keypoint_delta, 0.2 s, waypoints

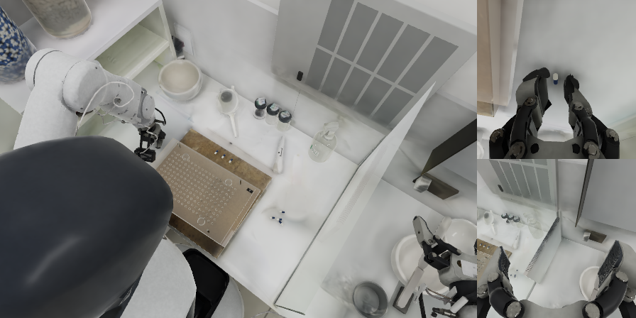R 387 525 110, 20 26 94, 98 3 -22, 120. L -316 981 519, 0 100 0, -99 0 17, 18. Camera 999, 0 91 41, 100 0 0

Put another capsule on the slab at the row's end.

L500505500520501496484501502
